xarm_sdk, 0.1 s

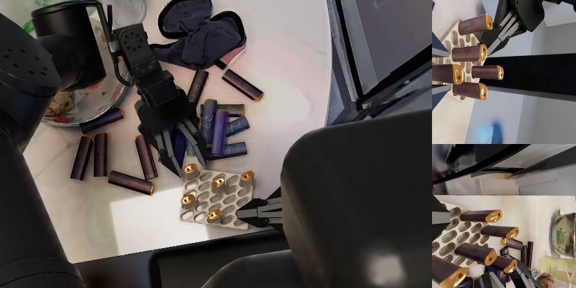R 140 45 30, 8 82 -56, 100 -10 1, 0. L 234 129 50, -83 -27 -49, -32 95 2, 33. Camera 69 109 874, 22 -3 -97, -15 -99 0
right.set_servo_cartesian([139.8, 45.3, 30.0, 179.1, -55.9, 85.3])
right.set_gripper_position(0)
left.set_servo_cartesian([233.6, 128.5, 49.7, 178.1, -60.7, -159.5])
left.set_gripper_position(263)

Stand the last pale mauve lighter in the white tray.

right.set_servo_cartesian([137.9, 41.7, 30.4, 180.3, -55.0, 83.8])
left.set_servo_cartesian([236.5, 130.3, 59.3, 178.4, -60.6, -159.7])
left.set_gripper_position(271)
